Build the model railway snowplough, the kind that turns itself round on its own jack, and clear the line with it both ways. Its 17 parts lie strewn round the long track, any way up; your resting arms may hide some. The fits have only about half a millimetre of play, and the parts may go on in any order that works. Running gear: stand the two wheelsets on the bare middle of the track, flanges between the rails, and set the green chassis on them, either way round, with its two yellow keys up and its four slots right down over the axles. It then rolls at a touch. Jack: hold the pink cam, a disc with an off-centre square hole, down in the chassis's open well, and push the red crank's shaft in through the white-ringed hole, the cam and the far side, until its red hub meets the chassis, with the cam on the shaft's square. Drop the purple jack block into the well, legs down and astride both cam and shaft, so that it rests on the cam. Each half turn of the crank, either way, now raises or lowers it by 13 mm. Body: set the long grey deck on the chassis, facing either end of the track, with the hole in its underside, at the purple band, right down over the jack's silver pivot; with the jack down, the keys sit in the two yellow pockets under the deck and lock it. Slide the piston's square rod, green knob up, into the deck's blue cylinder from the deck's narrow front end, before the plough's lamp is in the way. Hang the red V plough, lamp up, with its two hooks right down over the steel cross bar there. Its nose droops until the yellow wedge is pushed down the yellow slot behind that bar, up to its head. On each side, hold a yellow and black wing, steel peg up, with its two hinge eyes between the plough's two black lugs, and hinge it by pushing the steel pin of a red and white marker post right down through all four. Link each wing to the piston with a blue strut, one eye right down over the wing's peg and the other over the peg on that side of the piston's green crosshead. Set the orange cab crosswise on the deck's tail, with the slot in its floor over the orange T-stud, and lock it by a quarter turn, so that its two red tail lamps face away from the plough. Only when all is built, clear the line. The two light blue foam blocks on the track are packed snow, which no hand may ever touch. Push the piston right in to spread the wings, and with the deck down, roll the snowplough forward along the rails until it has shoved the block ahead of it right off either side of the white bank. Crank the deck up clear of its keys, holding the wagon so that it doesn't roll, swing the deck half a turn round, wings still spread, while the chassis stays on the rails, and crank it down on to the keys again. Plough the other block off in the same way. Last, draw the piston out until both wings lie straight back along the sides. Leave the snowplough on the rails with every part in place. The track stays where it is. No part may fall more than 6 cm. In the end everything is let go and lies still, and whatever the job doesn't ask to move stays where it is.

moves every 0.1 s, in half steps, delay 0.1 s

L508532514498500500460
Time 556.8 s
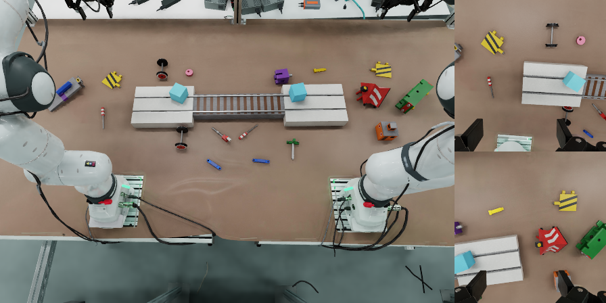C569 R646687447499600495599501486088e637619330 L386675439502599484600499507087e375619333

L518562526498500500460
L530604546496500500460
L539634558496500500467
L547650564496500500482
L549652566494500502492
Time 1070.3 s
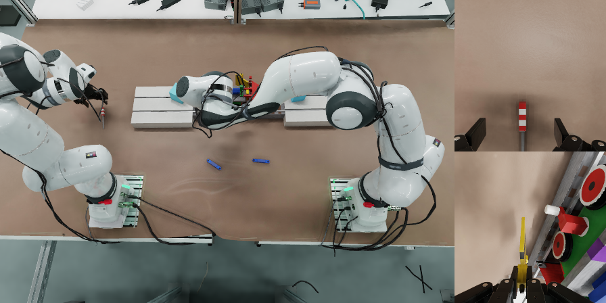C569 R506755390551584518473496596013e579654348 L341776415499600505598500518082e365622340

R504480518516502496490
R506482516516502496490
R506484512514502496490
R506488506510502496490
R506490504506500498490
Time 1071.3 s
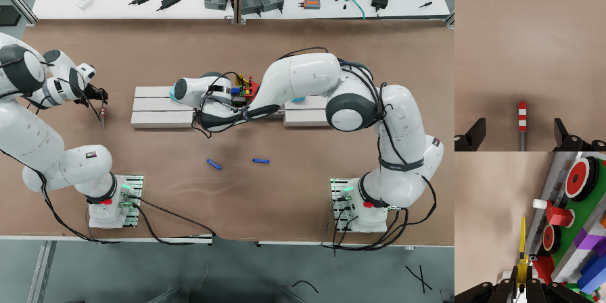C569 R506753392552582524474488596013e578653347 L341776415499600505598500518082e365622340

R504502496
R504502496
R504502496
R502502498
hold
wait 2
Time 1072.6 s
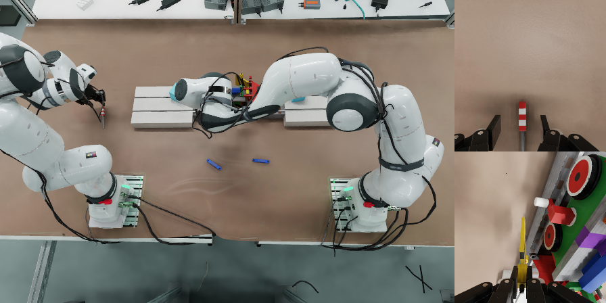C569 R507753392553582524474488596013e578653347 L341776414499600506598500518046e365622340

L498522502
L498528504
L498532506
L498530506
L496532506
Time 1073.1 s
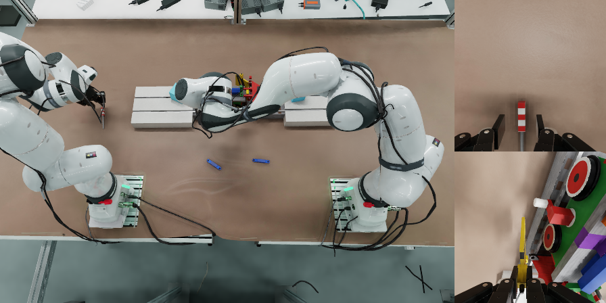C569 R506753392552582524474488596013e578653347 L342778414498600506598500517041e365623342

L496532508
L496530508
L496532510
L496534510
L496532510
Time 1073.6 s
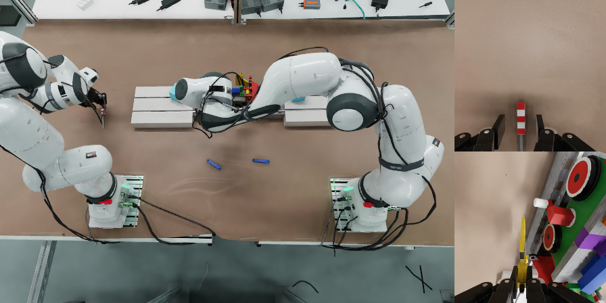C569 R506753392552582524474488596013e578653347 L342781413498600506598501517041e364624344

L496532512
L496534512
L496532514
L496534514
L496534516
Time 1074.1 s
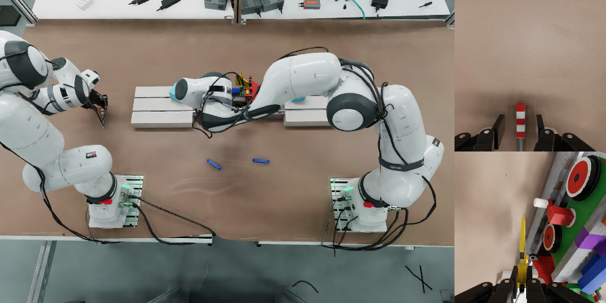C569 R506753392552582524474488596013e578653347 L342784413498600506598501517041e363625347

L496532516
L496528514
L496522514
L496518514
L496516514
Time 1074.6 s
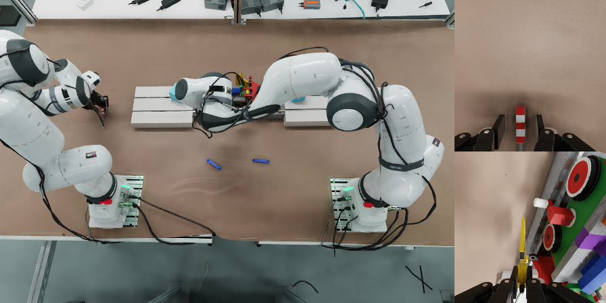C569 R506753392552582524474488596013e578653347 L342786413498600506598501517041e362626349

L498516512
L498516510
L498514508
L498508504
hold
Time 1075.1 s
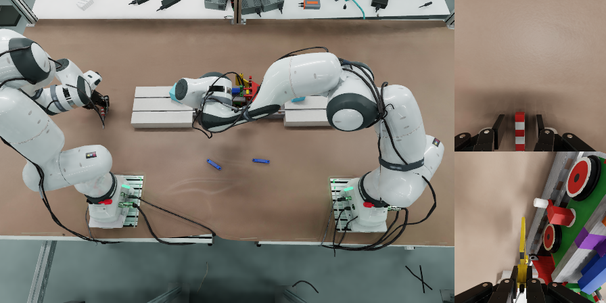C569 R506753392552582524474488596013e578653347 L341788415498600505599501517041e362628352

hold
L498494498
L498494496
L498494496
L498494496
L500494496
L500494496
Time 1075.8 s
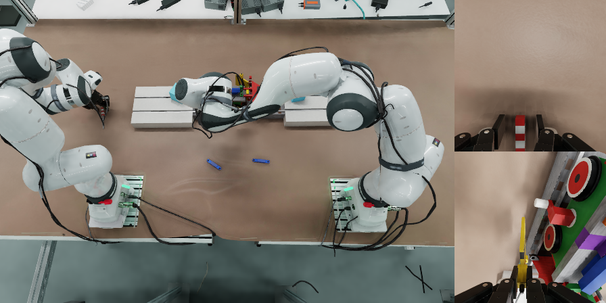C569 R506753392552582524474489596013e578653347 L341789415498600505598501518041e361628353

L502494496
L502494496
L502494496
L502494496
L502496496
L502498496
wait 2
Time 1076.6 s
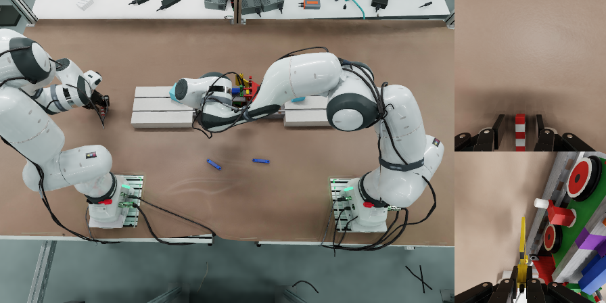C569 R506753392552582524474489596013e578653347 L341788415498600505598501517041e362628352

hold
L500500500500500500460
L500500500500500500460
L500500500500500500460
L500500500500500500476
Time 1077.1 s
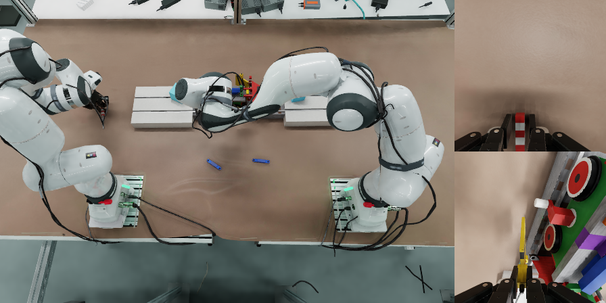C569 R506753392552582524474489596013e578653347 L341788415498600505598501517018e362628352

L500500500500500500490
L500500500500500500490
L500500500500500500490
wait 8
L500464500
L500428500
L500380498
L500342496
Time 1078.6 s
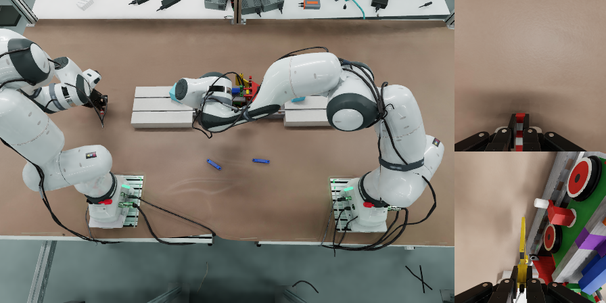C569 R506753392552582524474489596013e578653347 L341784416498600505598501517011e363626348

L502320492
L502312488
L504314486
L502320486
L502330492
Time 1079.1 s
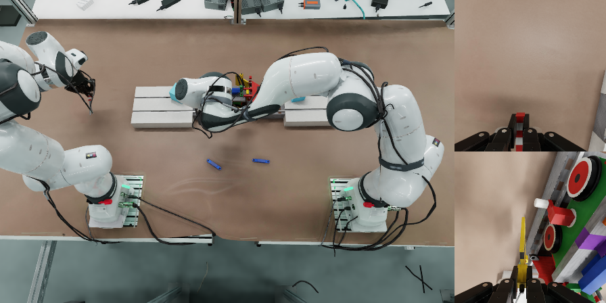C569 R506753392552582524474489596013e578653347 L341753415498600505598501518011e370617322

L498336498
L496354504
L496372508
L496398510
L496418510
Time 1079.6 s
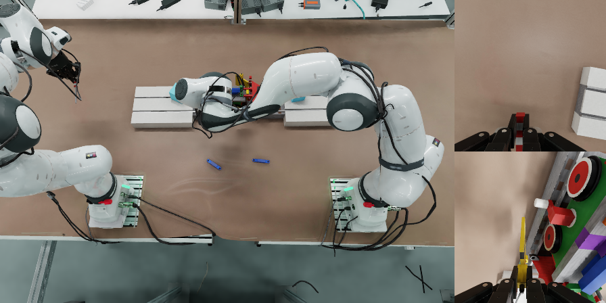C569 R506753392552582524474489596013e578653347 L342725414498600506598501518011e376617302

L496448510
L496470510
L496486510
L498492508
L498494510
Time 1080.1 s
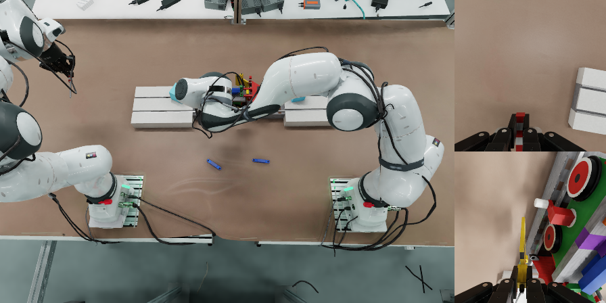C569 R506753392552582524474489596013e578653347 L341717414498600506598501518011e376618299

L498496510
L498500510
L498504508
L498506506
L500506504
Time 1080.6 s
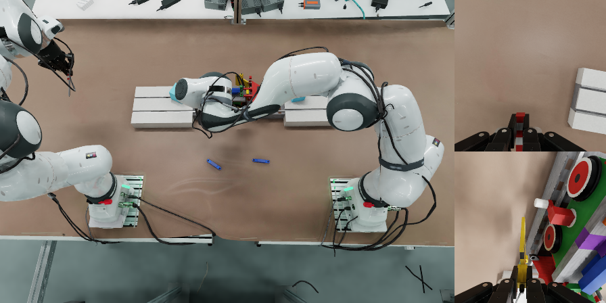C569 R506753392552582524474489596013e578653347 L341716415498600505598501518011e376617300

L500504502
hold
hold
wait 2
L548478508500516500490
L596458517498530500490
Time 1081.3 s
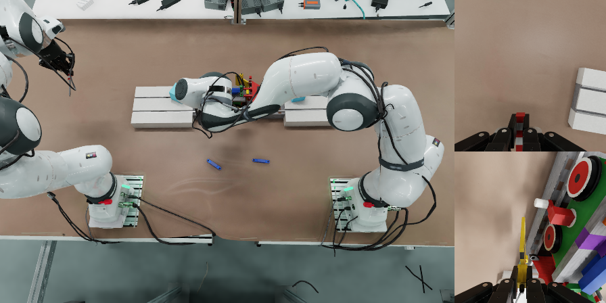C569 R506753392552582524474489596013e578653347 L341717415498600505598501517011e376617301

L638440517496544500490
L662428516496550498490
L668422504498552496490
L666422492498552494490
L660422478498552492490
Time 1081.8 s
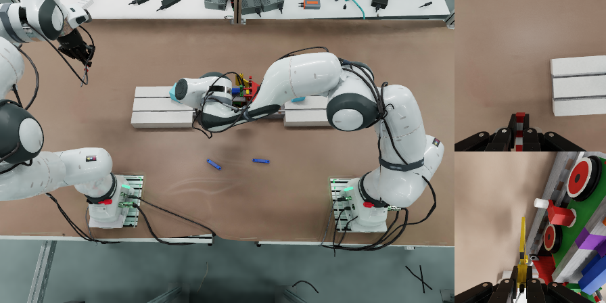C569 R506753392552582524474489596013e578653347 L365707419496600502599504490011e377617300

L658424467496554492490
L610444471498538492490
L564466479500522492490
L526486484500508492490
L508496488500504492490
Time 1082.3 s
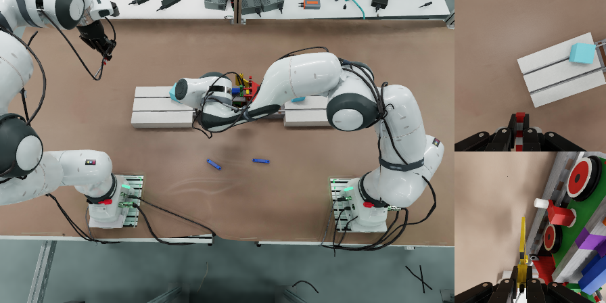C569 R506753392552582524474489596013e578653347 L387696417496600501594504465011e377618297

L508498488500502492490
L508498488500502492490
L504498488500500494490
L500498490
L498500492
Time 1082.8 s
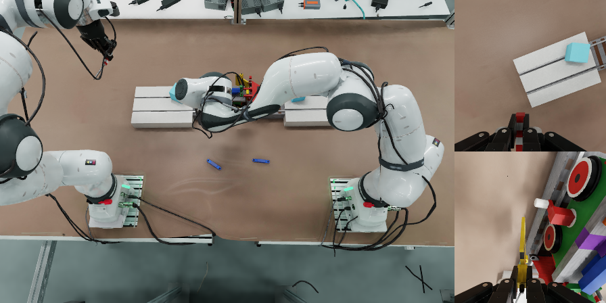C569 R506753392552582524474489596013e578653347 L388696416499600500593501464011e377618297

L500502494
L500502496
hold
hold
hold
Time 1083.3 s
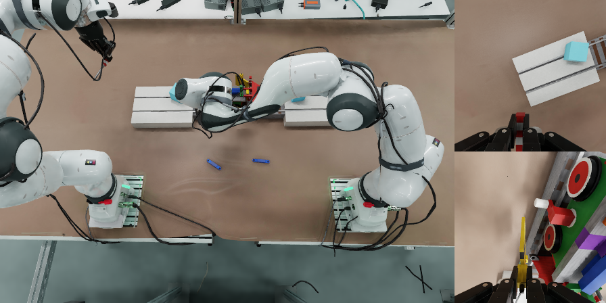C569 R506753392552582524474489596013e578653347 L388696415499600500593501464011e377618295

L502502504
L500502504
L500502504
L500502504
L502502504
L502502504
L500502504
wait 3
L506500500e498500502
L520498494e496500500
L540494486498502502490e492500496
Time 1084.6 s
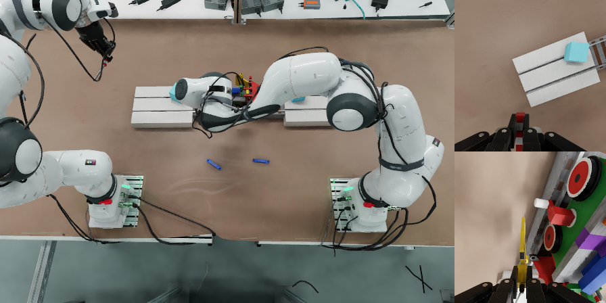C569 R506753392552582524474489596013e578653347 L388696415499600501593501464011e377618295

L566490475498502504490e486500492
L590486459498500506490e478502488
L607478443498498510490e472502484
L617472423498498514490e464504480
L617464407500500516490e456506480
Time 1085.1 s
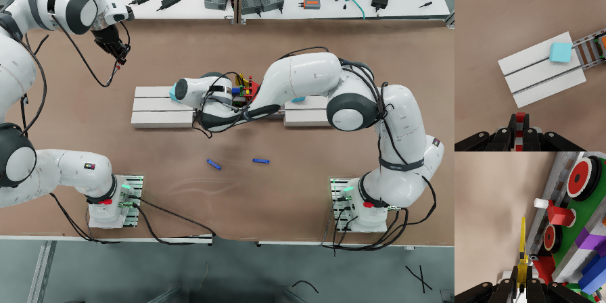C569 R506753392552582524474489596013e578653347 L404696410499600500592501462011e374618294

L617460395502500518490e448506482
L615456383506500520490e442506485
L609454371508498520490e436506493
L601452361512498518490e430506501
L589452353514498518490e426508511
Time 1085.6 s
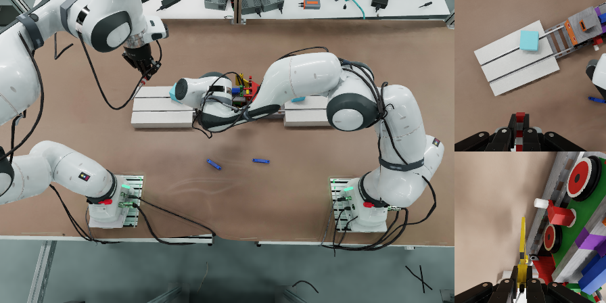C569 R506753392552582524474489596013e578653347 L430691389490599502591510460011e366619292

L575450347518498516490e424508521
L561450345520498514490e424508531
L545448344522496510490e426508539
L531448348524496506490e430510547
L517448354526496504490e435510555
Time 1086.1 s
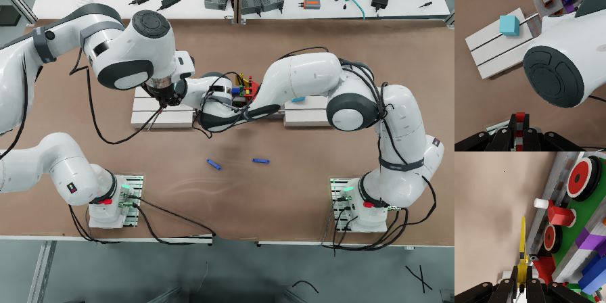C569 R506753392552582524474489596013e578653347 L447685357483598512590521461011e353621296

L503450362526496500490e441510563
L493450372526496498490e449510568
L485452386526496496490e457508572
L479454400524496494490e467508572
L475456414522496492490e475508570
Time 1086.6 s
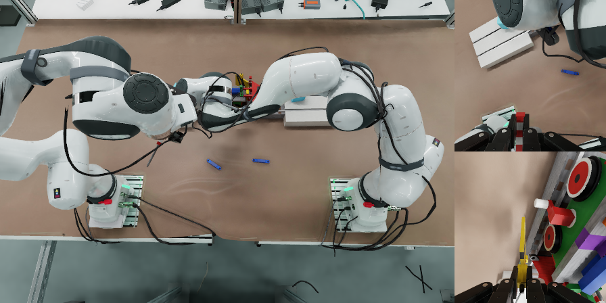C569 R506753392552582524474489596013e578653347 L450678328484595525590525463011e344622306

L475460428520494490490e481508566
L475462444518494490490e487506558
L476466458514494490490e492506550
L478470474512496492490e494504542
L482474490510496494490e496504532
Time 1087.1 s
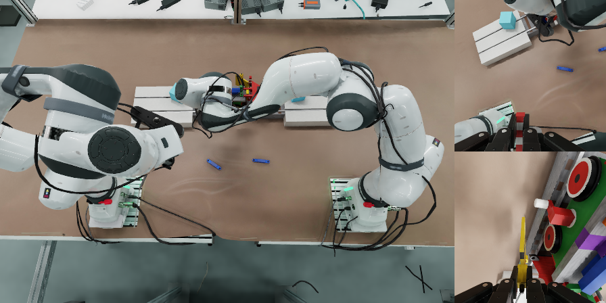C569 R506753392552582524474489596013e578653347 L447674312489594533591523465011e340623315

L488478504508494496490e498502522
L492482512506494498490
L494482516506494498490
L494484516506494500490
L494484516506494500490
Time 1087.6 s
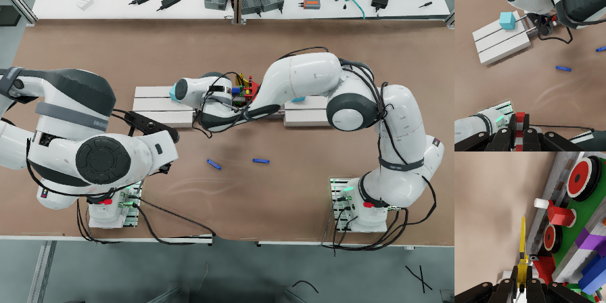C569 R506753392552582524474489596013e578653347 L446673310490593535591522466011e340624318

L494484510504496500490
L496490506
L498494502
hold
hold
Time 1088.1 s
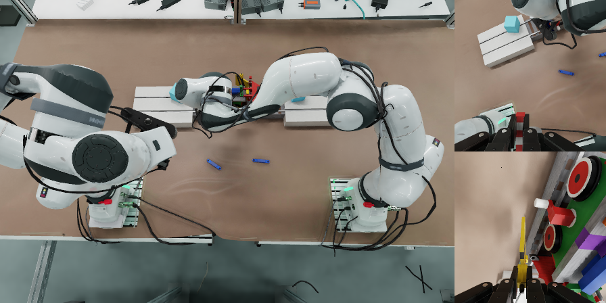C569 R506753392552582524474489596013e578653347 L445671312490593536592523468011e340624319

hold
L528522502506498500490
L556544507512496500490
L592572509520494502490
L622598507524492504490
L638612505526490506490
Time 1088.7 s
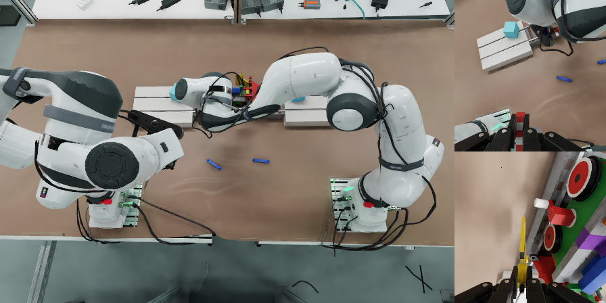C569 R506753392552582524474489596013e578653347 L451674314490591541593523472011e345622318

L646618505528490506490
L648614507528488506490
L648608511528488504490
L648602513528488504490
L648602515528488502490
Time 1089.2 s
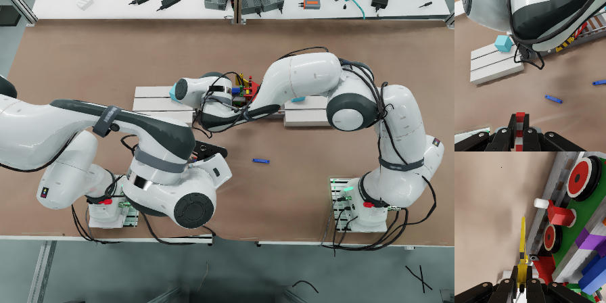C569 R506753392552582524474489596013e578653347 L474694316486581556594528483011e371617311

L644602519532488502490
L642606523534486502490
L634606531538484500490
L626606539542482500490
L612602551548482498490
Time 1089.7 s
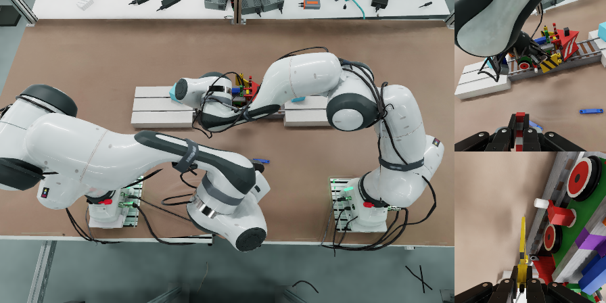C569 R506753392552582524474489596013e578653347 L497711321483566573596529497011e402623303

L601598559554480497490
L587592569558480495490
L579588577560482493490
L569584591560484491490
L561580603558486491490
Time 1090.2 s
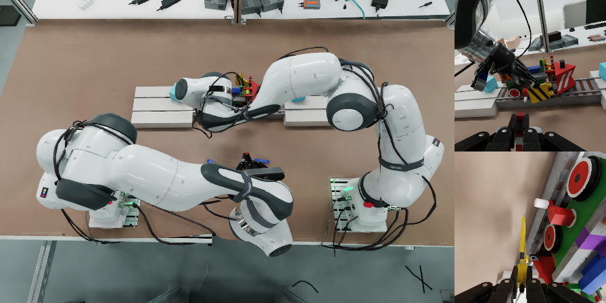C569 R506753392552582524474489596013e578653347 L514726333478536591597520515011e429641297

L545570616550488490490
L533560626542490490490
L519548622532492492490
L511538614524492494490
L505532596514494496490
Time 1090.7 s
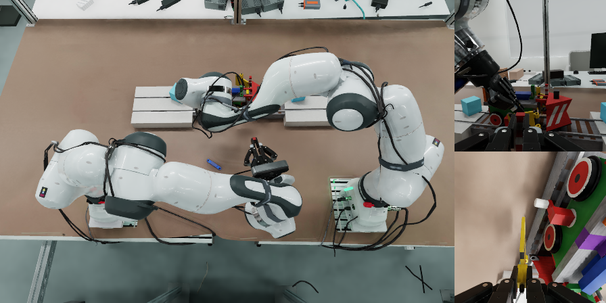C569 R506753392552582524474489596013e578653347 L521735353476508597597505524011e442658294

L503534582510496498490
L501532558
L500534538
L500534526
L500534520494498504490
